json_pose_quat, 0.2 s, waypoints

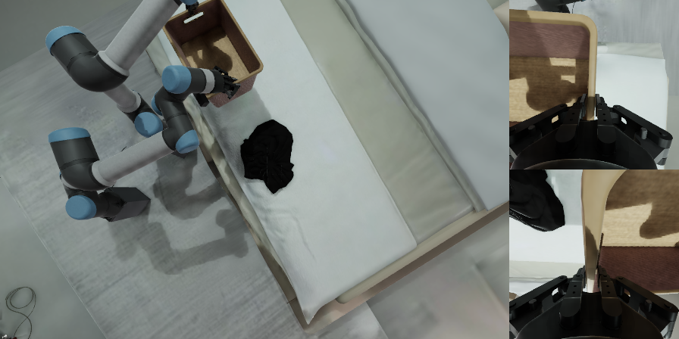R 288 596 736, 23 58 -78, -93 37 1, 16. L -50 733 731, -7 -20 -98, -93 37 -1, 14. Camera 598 327 1587, -6 6 -100, 79 61 -1
{"right": {"position": [0.288, 0.596, 0.736], "rotation": [0.272, -0.529, 0.781, 0.188], "gripper": 0.016}, "left": {"position": [-0.050, 0.733, 0.731], "rotation": [0.086, 0.556, -0.824, 0.063], "gripper": 0.014}}

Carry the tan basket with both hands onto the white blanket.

{"right": {"position": [0.285, 0.601, 0.719], "rotation": [0.269, -0.528, 0.784, 0.184], "gripper": 0.000}, "left": {"position": [-0.056, 0.738, 0.720], "rotation": [0.088, 0.555, -0.825, 0.060], "gripper": 0.000}}
